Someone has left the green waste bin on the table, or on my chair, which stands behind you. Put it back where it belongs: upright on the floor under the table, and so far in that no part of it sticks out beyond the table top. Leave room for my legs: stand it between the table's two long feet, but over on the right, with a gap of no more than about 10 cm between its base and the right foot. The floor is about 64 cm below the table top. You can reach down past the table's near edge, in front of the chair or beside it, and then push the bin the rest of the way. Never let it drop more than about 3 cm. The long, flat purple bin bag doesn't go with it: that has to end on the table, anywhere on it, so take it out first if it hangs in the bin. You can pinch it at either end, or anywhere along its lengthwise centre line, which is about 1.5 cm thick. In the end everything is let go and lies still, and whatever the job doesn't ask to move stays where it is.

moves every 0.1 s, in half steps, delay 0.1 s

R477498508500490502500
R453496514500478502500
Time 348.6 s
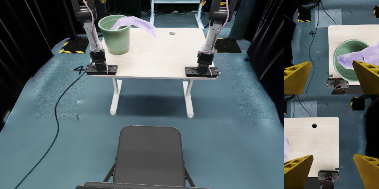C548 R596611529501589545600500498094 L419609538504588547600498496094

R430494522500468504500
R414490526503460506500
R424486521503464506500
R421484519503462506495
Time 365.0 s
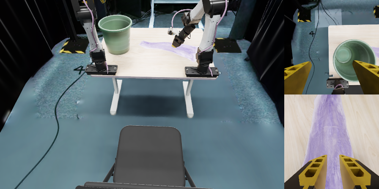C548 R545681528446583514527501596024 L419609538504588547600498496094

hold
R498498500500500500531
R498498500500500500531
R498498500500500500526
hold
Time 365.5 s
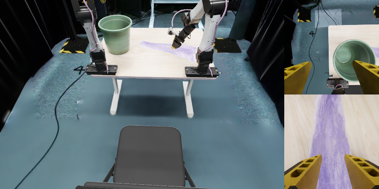C548 R545681528446583514527502596054 L419609538504588547600498496094

hold
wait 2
R494468505502498500500
R491440507504496500500
R471406511512484495500
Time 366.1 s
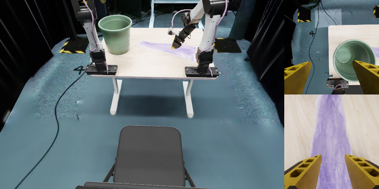C548 R545680527446583513527503596054 L419609538504588547600498496094

R453386510519472490500
R438400499521462486505
R439424489519460482505
R440446483518460478505
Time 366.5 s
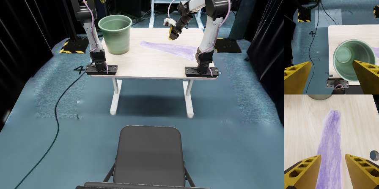C548 R536663530445582515513491599057 L419609538504588547600498496094

R438452485520460476500
R433448490524460478500
R429446494526460478500
R427450494526460478500
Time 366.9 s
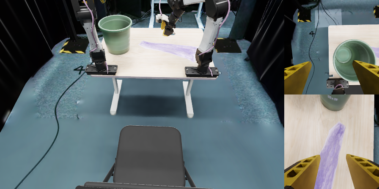C548 R524653526448585512489480597060 L419609538504588547600498496094

R423456493524460476500
R421456493526462476505
R419456491526462476505
R425460491526464478505
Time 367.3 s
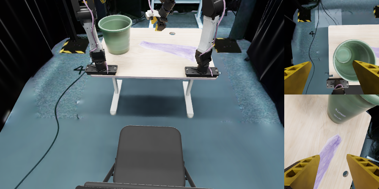C548 R507642523452587512463467587064 L419609538504588547600498496094

R431466492526468478500
R449480494522476480500
R447484495522476480500
R443482493524474480500
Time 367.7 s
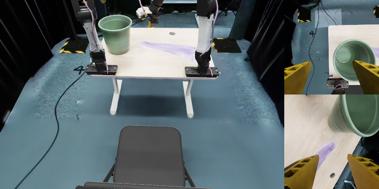C548 R496635520456589515447461575066 L419609538504588547600498496094

R447484497521476482500
R445484493523474484500
R449488492523476484500
R449488490523476484500
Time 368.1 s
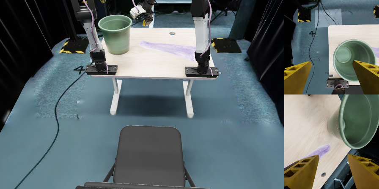C548 R487631518458589517436457564066 L419609538504588547600498496094

R463496495517484486500
R472500498515488489506
R476504502513490489506
R472502500513490491500
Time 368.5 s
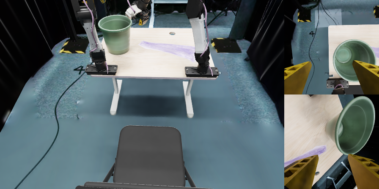C548 R482628516459589520429455554070 L419609538504588547600498496094

R470502499513490491500
R476504500511492491500
R478504502511492493500
R478506504511494493500
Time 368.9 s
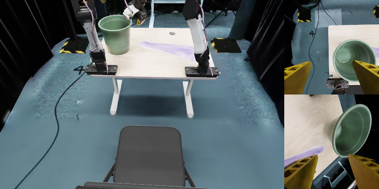C548 R478626514460589522425455547072 L419609538504588547600498496094

R478506504511494493500
R476506504510494495500
R482508506508496495500
R489510507506498495500
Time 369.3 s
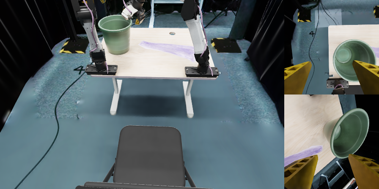C548 R476626513460589523423454544072 L419609538504588547600498496094

R489510507506498495500
R489510507506500495500
R489510507506500495500
R489510507506500495500
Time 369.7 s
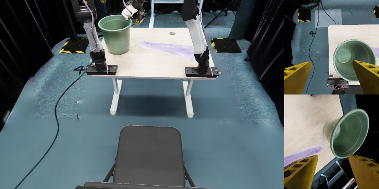C548 R476626513461589523422454543072 L419609538504588547600498496094

R491512507
R497508506
R498500504
R498496502
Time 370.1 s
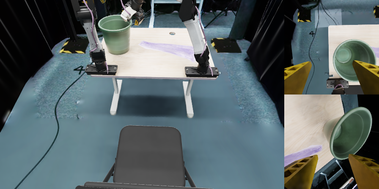C548 R475628514463589525421455542072 L419609538504588547600498496094

R498496500
hold
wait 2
R492526505496500496493
R485552511493500491493
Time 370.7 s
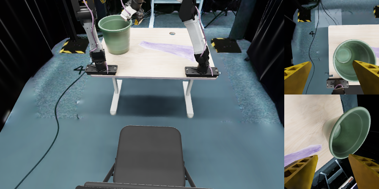C548 R474627514462589525421455542071 L419609538504588547600498496094

R477574516491500487487
R474584520491500485490
R481566518491500487491
R489544513493500491500
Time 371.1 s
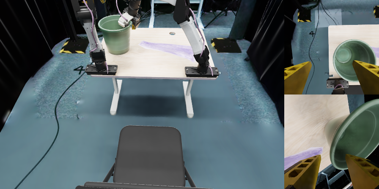C548 R470641517471593521418464544055 L419609538504588547600498496094

R495524508495500494495
R498518504496500496500
R500512504496500498482
R504510504496500498483
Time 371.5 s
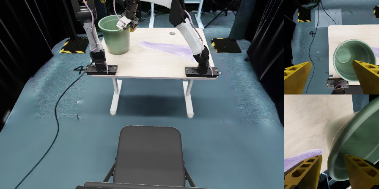C548 R468644517473594520417466544043 L419609538504588547600498496094

R504506502496500498491
R504502502
R504502502
R504504502
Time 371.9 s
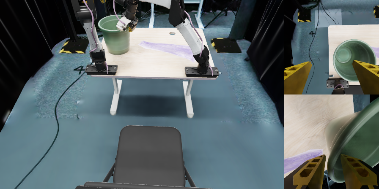C548 R468644517473594520416467544035 L419609538504588547600498496094

R504504502496500498466
R504504502498500500466
R502502502498500500486
R502500502500500500488
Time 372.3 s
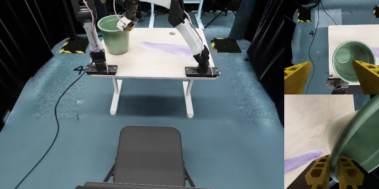C548 R468645517473595518416468544012 L419609538504588547600498496094

R502500502502500500488
R502500502502500500488
R513482493
R525464484
R541444466
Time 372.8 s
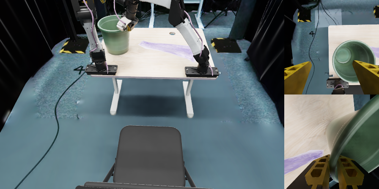C548 R469645517473595518416467544012 L419609538504588547600498496094

R556424451
R556420451
R542424456505502506490
R521432466505502512490
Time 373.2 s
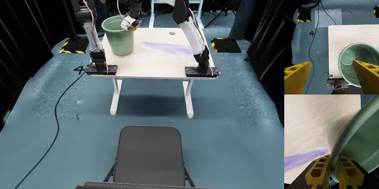C548 R477641512478596516414473544012 L419609538504588547600498496094

R510442475507502513490
R508446481507504511490
R506446481507504513490
R504442482507502515490
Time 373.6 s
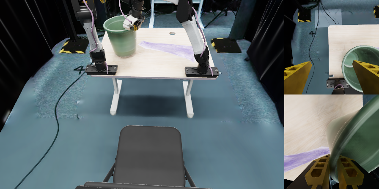C548 R480639509479597515414475545012 L419609538504588547600498496094

R506440481507502515490
R501440486507502515490
R497444488507502515490
R497450492507502515490
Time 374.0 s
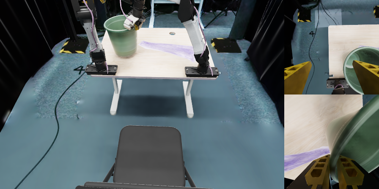C548 R481638507479597515414475545012 L419609538504588547600498496094

R495450492507502515490
R495450494507502515490
R493448495509502515490
R493452495507502515490
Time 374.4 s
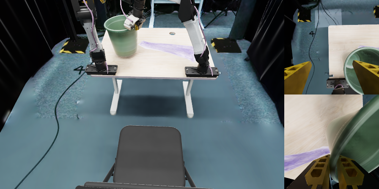C548 R482637506479597515414474545012 L419609538504588547600498496094

R494464499507502511490
R492482503505502508490
R493498507
R492504505
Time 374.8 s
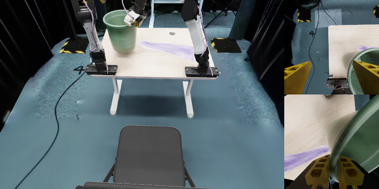C548 R482631505473595518416468545012 L419609538504588547600498496094

R494504503
R494506503
R496506502
R496506502
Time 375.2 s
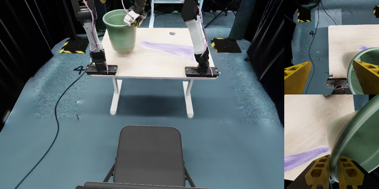C548 R481631506473594519417467545012 L419609538504588547600498496094

R498506500
R498506500
R498506500
R498506500
R498506500
R500508500
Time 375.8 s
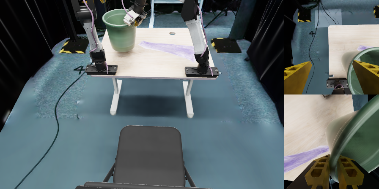C548 R481631506472594519417466545012 L419609538504588547600498496094

R500508500
R502506500
R502504500
hold
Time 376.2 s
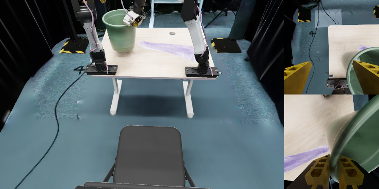C548 R481631506473594519417467545012 L419609538504588547600498496094

hold
R516502473498504496490
R529502445497510494490
R530500449498510496490
R541484438500512500490
R547468440503516506490
